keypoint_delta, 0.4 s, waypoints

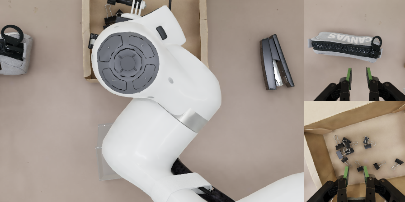R -38 741 131, -5 97 23, 98 10 -19, 31. L -301 672 81, -3 98 17, 98 0 17, 36. Camera 805, 1 100 3, 100 -1 0

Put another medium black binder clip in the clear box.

R458502529566497530529495481 L499501500504499501495499499
